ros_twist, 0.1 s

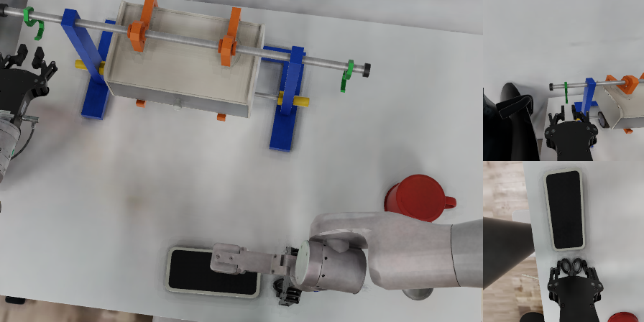R 221 -51 15, 1 18 -98, 100 -2 0, 56. L 496 400 190, 97 -3 -24, -3 -100 -1, 20. Camera 129 14 1100, 25 3 -97, 13 -99 0

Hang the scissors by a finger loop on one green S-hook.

right_twist: {linear: {x: -0.005, y: -0.011, z: 0.090}, angular: {x: -0.01, y: 0.04, z: -0.02}}
right_gripper: {position: 0.015}
left_twist: {linear: {x: -0.045, y: -0.085, z: 0.010}, angular: {x: -0.07, y: -0.08, z: -0.43}}
left_gripper: {position: 0.038}
